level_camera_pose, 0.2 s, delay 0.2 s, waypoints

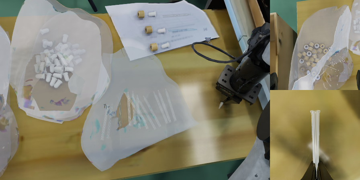R 372 694 358, 0 100 0, 86 0 -52, 5. L -319 394 242, -4 87 49, 100 0 8, 98. Camera 707, 16 88 46, 98 -18 0
R593674339500600500586500448005 L420598311496587549600500508098

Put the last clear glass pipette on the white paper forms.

R593666340499600500586501449001 L420598310496587549600500508098
